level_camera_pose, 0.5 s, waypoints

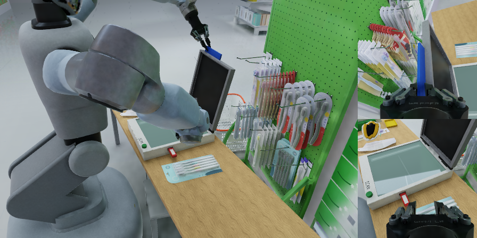R 40 608 807, 2 72 69, 100 0 -3, 37. L 147 405 1261, 46 74 -50, -88 28 -39, 16. Camera 1229, 0 54 84, 100 0 0
R510652452502572569600500497037 L537601565546574450412528461016

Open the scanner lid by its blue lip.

R510652452502572569600501497038 L536592566550571450415528455026
